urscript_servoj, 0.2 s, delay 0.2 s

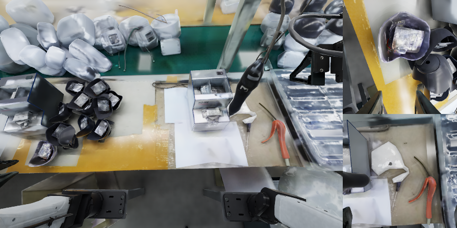R joints -13 78 99 -85 -5 -11, 273 -307 307, 45 0 -89, -1 -100 0, 98. L joints 86 83 61 -75 28 5, 94 463 127, 46 -14 -88, 87 -10 48, 31. Camera 63 2 543, 44 2 -90, 1 -100 -2
servoj([-0.2263, 1.3558, 1.7218, -1.4834, -0.0925, -0.1942]) # right
rq_move(0) # right
servoj([1.4942, 1.4471, 1.0570, -1.3010, 0.4879, 0.0894]) # left
rq_move(174) # left

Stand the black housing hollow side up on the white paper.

servoj([1.5403, 1.5193, 1.0082, -1.2014, 0.5156, 0.0848]) # left
rq_move(177) # left
